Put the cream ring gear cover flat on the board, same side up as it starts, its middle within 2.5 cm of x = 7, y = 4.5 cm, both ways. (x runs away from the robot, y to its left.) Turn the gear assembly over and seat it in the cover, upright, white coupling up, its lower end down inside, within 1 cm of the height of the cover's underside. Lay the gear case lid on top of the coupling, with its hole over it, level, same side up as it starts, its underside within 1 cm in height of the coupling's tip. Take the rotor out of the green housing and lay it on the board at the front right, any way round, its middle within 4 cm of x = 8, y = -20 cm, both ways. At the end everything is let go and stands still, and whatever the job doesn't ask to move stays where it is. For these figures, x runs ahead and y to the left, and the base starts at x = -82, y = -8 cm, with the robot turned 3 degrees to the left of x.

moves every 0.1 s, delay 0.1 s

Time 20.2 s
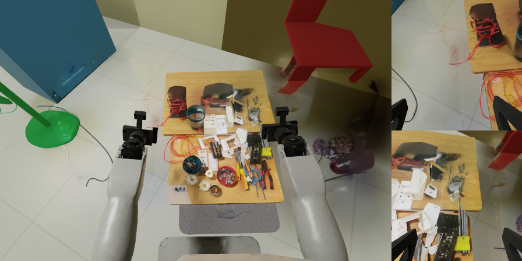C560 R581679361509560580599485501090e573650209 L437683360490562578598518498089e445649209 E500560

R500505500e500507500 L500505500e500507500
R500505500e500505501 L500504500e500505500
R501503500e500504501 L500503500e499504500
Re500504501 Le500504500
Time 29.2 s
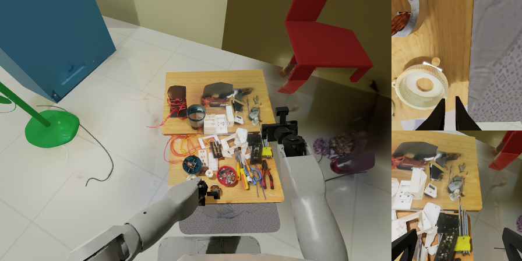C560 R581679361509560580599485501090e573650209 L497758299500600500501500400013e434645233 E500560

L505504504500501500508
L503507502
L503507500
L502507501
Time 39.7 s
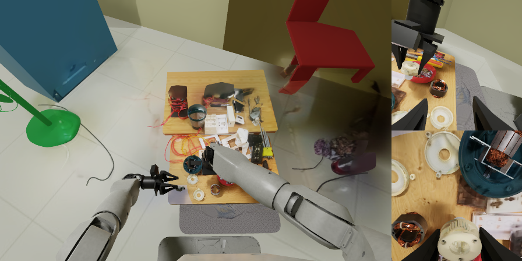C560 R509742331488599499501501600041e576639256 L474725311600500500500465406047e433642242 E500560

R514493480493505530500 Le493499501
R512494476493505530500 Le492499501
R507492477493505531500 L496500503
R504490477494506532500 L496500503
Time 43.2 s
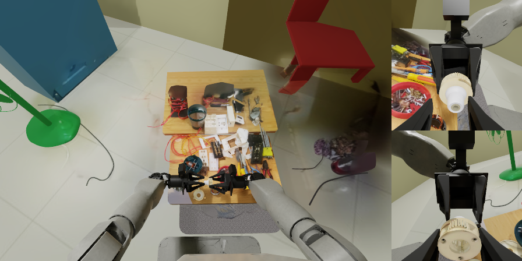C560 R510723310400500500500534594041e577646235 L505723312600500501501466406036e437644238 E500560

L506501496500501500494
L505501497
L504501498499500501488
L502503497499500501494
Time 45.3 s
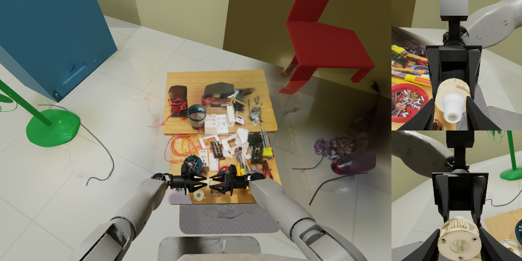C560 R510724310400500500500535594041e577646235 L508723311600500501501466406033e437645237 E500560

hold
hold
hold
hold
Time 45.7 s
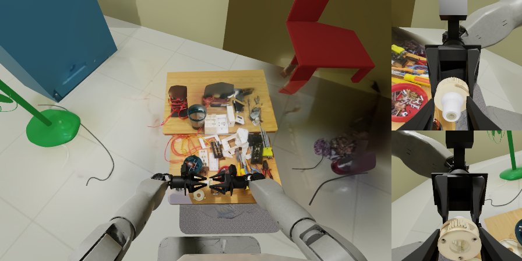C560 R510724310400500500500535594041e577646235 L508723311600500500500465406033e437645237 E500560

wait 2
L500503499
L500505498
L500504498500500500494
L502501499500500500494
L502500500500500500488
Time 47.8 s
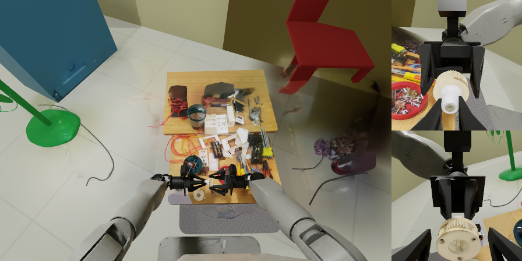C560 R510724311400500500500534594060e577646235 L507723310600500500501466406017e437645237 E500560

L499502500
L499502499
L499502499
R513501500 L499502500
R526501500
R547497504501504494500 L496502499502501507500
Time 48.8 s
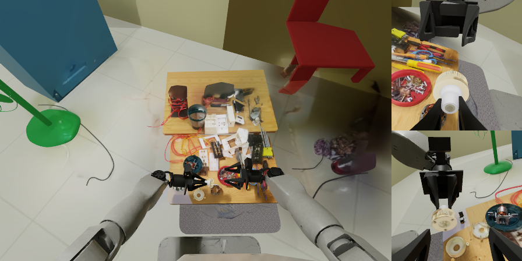C560 R531718317401513509513530594061e594644227 L506724310598521497504469405017e427643233 E500560

R534494501501506489500 L489504496502502513500
R542488504502507486500 L492502493504505517500
R557487510502511480500 L488507495505504524500
R571479513503512477500 L487508492506507530500
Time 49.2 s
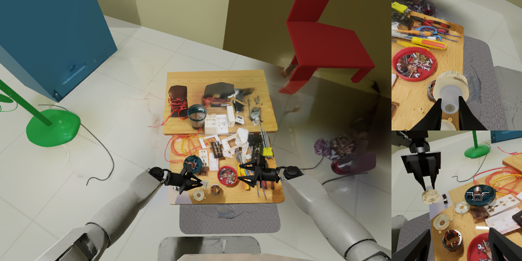C560 R546714321407531521529524592061e609640218 L502726309589545495507475404017e417640231 E500560

R580481514503513475500 L486509496506506530500
R568485510503511478500 L491510498506506530500
R552487505502508483500 L497508502507506529500
R533492502501505488500 L502509502507506529500
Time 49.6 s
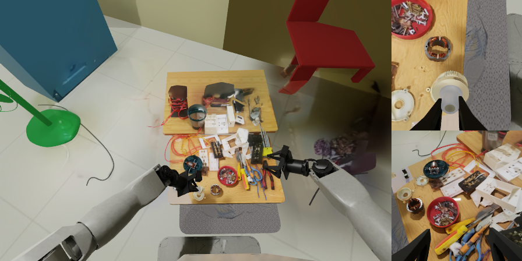C560 R575705329427556540552507585061e626630209 L496733305560580492508484402017e409636232 E500560

R525495501500504491500 L503511502506506529500
R518497501500503494500 L506511502506506529500
R512499499500502496500 L508510504507506528500
R508500499 L509511505506505521500
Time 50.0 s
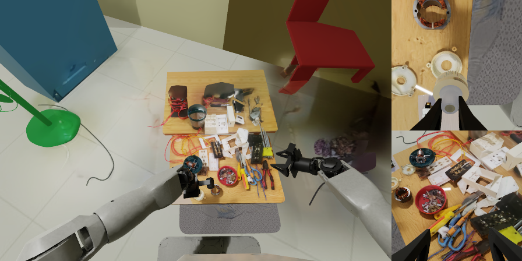C560 R582703330435563543556501583061e631627207 L495739303519598496504495400017e414637239 E500560

R505501499 L507514505504503516500
R503502499 L501517504502501509500e523509502
R503502499 L499518504e517509494
R503502499 L499516501
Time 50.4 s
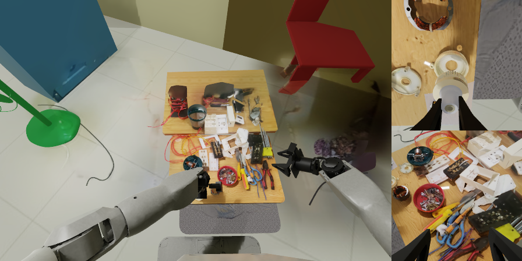C560 R583703330436564544557501582061e632626206 L499743305500600501500501400017e423639244 E500560

R503502499 L500514494
R502502499 L500509495
R502502499 L502505499
L502503500
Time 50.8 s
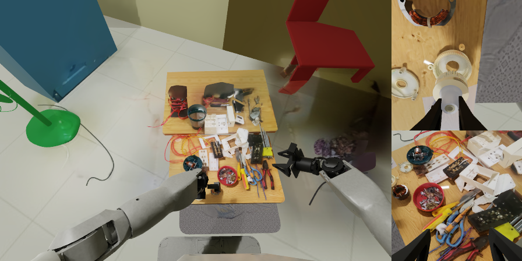C560 R584703329437564544557500582061e632626206 L497747305499600500501500400017e426640243 E500560

L500503500e504503496
L500502500
L500503498
L501502497
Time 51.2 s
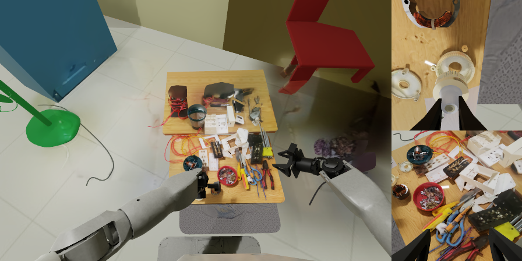C560 R584703329437564543557500582061e632626206 L497748305500600501501501400017e426641242 E500560

L501502498
hold
hold
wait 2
L501506500
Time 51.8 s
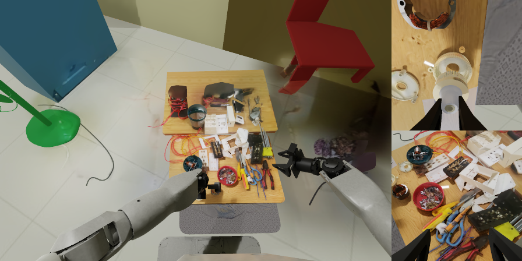C560 R584703329437564544557500582061e632626206 L498748305500600500501500400017e427641242 E500560

L503512499
L503509499
L503508499
L501509501
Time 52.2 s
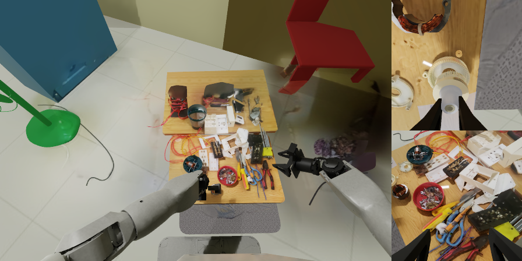C560 R584703329437564544557500582061e632626206 L498751303500600500500500400017e429642242 E500560

L501509501
L501505501
L501505501e507505494
L500506502e509505493
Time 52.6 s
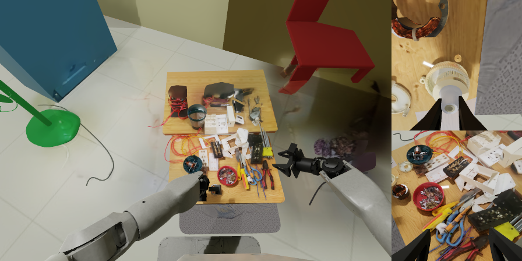C560 R584703329437564544557500582061e632626206 L499754304500600500500500400017e431642241 E500560

L501509498
L502509496
L501505499
L500502501
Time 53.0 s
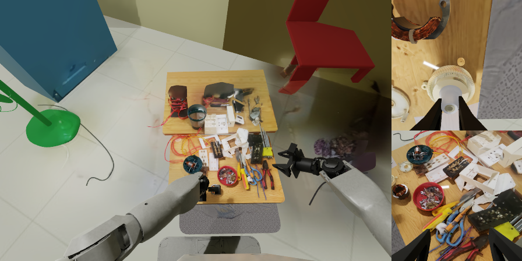C560 R584703329437564544557500582061e632626206 L499756303499600500500500400017e434643240 E500560

hold
hold
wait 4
L500501501500500500517
L500501501500500500517
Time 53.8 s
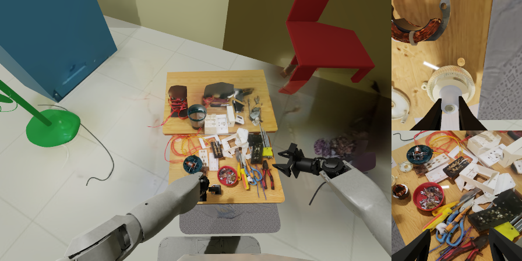C560 R584703329437564544557500582061e632626206 L499757304500600500500500400020e434643240 E500560

L500500500500500500511
hold
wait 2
L500492500
L500484500
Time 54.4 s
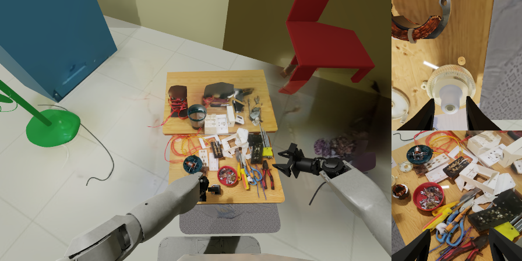C560 R584703329437564544557500582061e632626206 L499756304500600500500500400033e433643240 E500560

L498477504500503500500
L493475507500506501500
L490481514501517501510
L490488520502527500510
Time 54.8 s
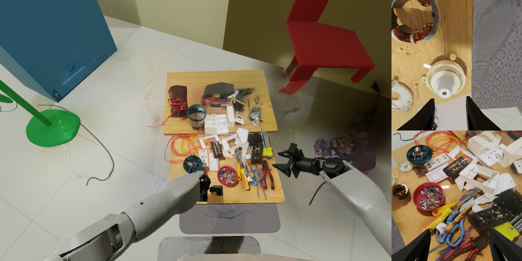C560 R584703329437564544557500582061e632626206 L500749302501600498492498400035e428641242 E500560

L490493524502531500513e490488526
L489496524501531501508e494489525
L489499522501531501512
L489498521501531501508
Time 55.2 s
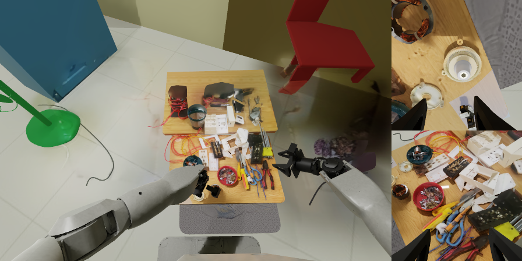C560 R584703329437564544557500582061e632626206 L498746309502600499450500414051e424636251 E500560

L488497523501531501512
L488497525501530501508
L489498525502530501512
L490498524502531500508
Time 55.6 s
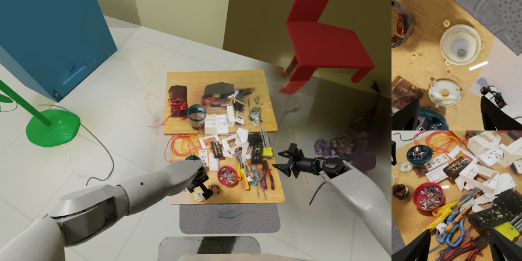C560 R584703329437564544557500582061e632626206 L495746315501600498417500445065e423631260 E500560

L491498522501531500512
L491499522501531501508
L493503521501526501509
L496506519501520500506e510500507
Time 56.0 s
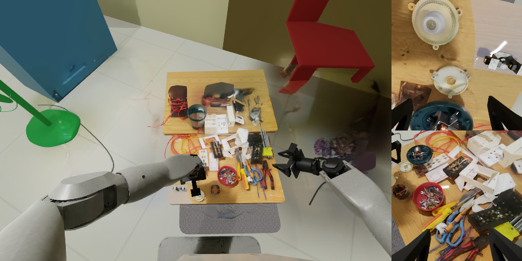C560 R584703329437564544557500582061e632626206 L490747321500600499401500486079e423627268 E500560

L500511511501511500500e514508498
L501517502
L501520492
L501515493
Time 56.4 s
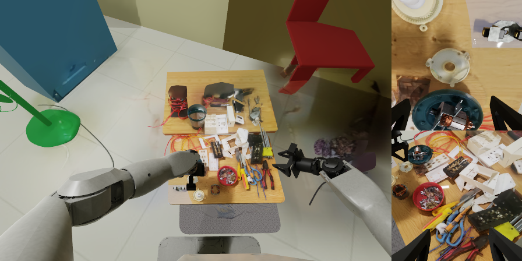C560 R584703329437564544557500582061e632626206 L489750327500600500400500499083e427627269 E500560

L501508498
L500505500e505507494
L499504500e503506494
L500504497
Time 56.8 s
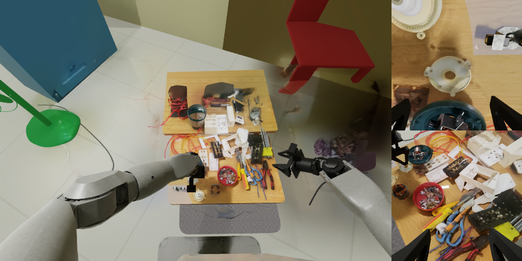C560 R584703329437564544557500582061e632626206 L490752327500600500400500500083e430629268 E500560

L500504494
L500503496
L500502498
hold
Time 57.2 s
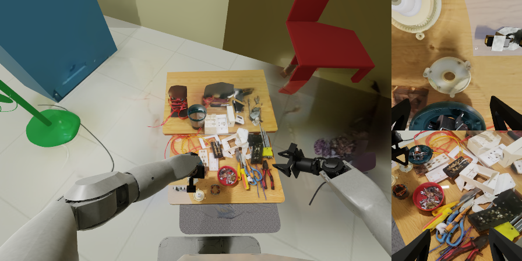C560 R584703329437564544557500582061e632626206 L490753326500600500400500500083e430629267 E500560

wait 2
L500508498
L501516496
L502512496
L503511497
L502511501
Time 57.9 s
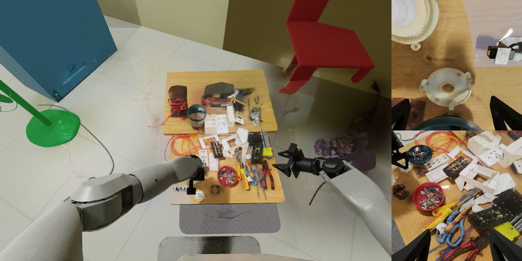C560 R584703329437564544557500582061e632626206 L490757324500600499400500500083e433631267 E500560

L501511502
L501507500
L501507500
L500507501
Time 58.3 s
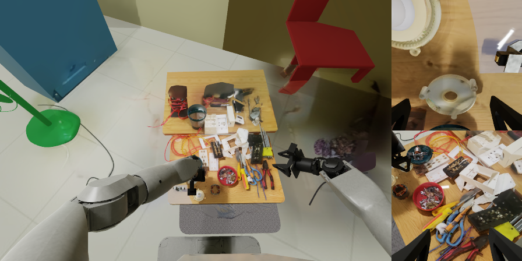C560 R584703329437564544557500582061e632626206 L490761324500600499400500500083e437632266 E500560

L499508502e509506495
L501508501e510506494
L502509498
L502506497500500500495
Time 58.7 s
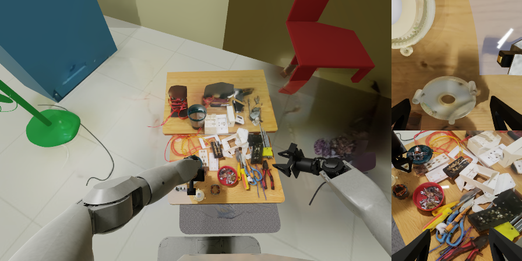C560 R584703329437564544557500582061e632626206 L490763325500600500400500500083e440633265 E500560

L501502500500500500495
L500501502500500500492
L499500502500500500492
L498500502501500500492
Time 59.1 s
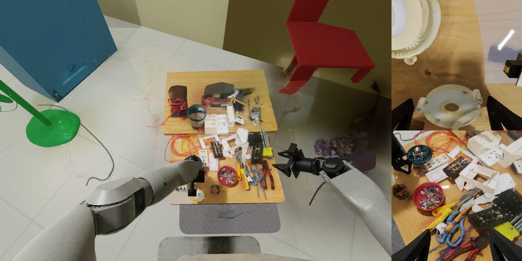C560 R584703329437564544557500582061e632626206 L491764324500600499400500500074e441634265 E500560

L498500502501500500492
L499501502500500500492
L499501501500500500492
L500500501500500500492
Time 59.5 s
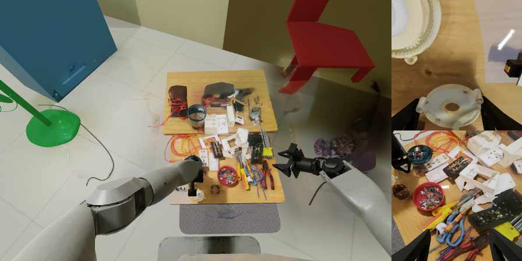C560 R584703329437564544557500582061e632626206 L491764324500600499400500500061e441634265 E500560

L499501501500500500492
L501501501500500500492
L501501500500500500495
L499501500500500500495
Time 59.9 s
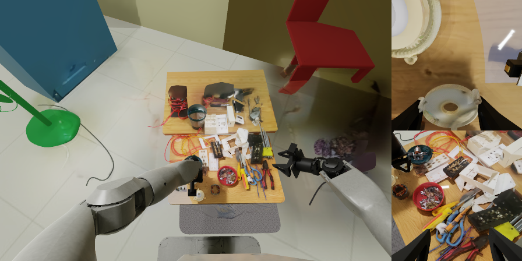C560 R584703329437564544557500582061e632626206 L491764324500600499400500500056e441634265 E500560

L498501500500500500506
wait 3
L501496495
L501491490
L498479489
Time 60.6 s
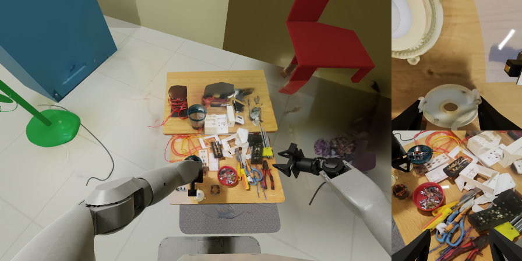C560 R584703329437564544557500582061e632626206 L491763324500600500400500501056e439633265 E500560

L496471490
L496465494
L496463496
L505471486
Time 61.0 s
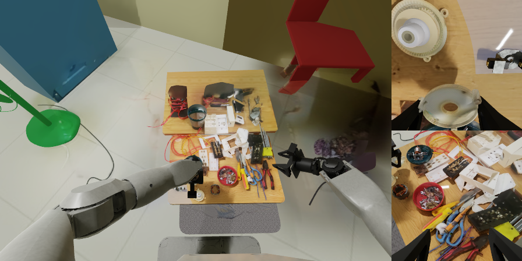C560 R584703329437564544557500582061e632626206 L491752319500600499400500501056e427631263 E500560

L512480475
L511488475
L515497471
L511502474
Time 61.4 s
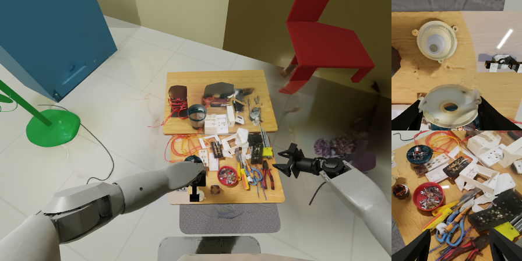C560 R584703329437564544557500582061e632626206 L494743313500600500400500501056e420630260 E500560

L510503476
L509503480
L507502485
L504505491
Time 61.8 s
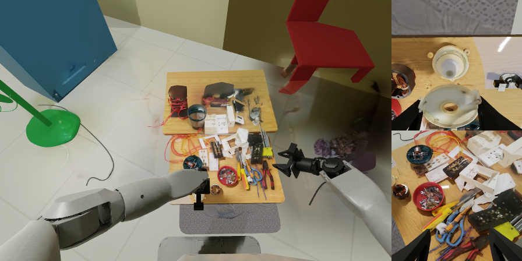C560 R584703329437564544557500582061e632626206 L498744305500600500400500501056e420632257 E500560

L502507495
L501508497
L502509497
L503509497
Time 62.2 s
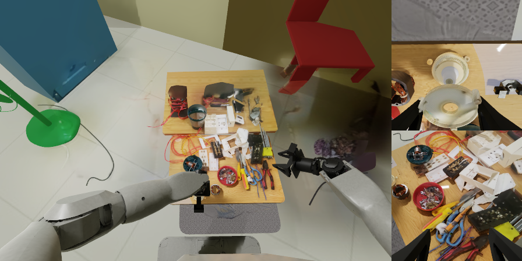C560 R584703329437564544557500582061e632626206 L498746304500600500400500500056e421632256 E500560

L503509497
L502506498
L502503498
L502501499
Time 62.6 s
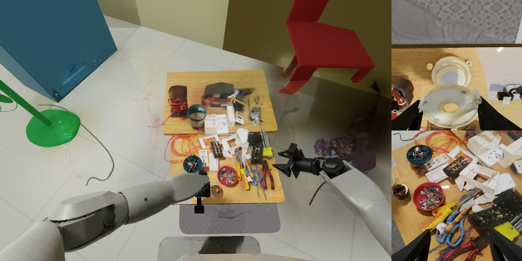C560 R584703329437564544557500582061e632626206 L499749303500600499400500501056e422633256 E500560

hold
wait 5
L500504497
L500507495
L500506495
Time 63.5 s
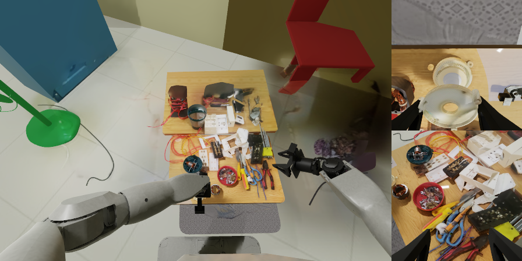C560 R584703329437564544557500582061e632626206 L499749303500600500400500500056e423633256 E500560

L500507496
L500507499
L500507499
L501507499
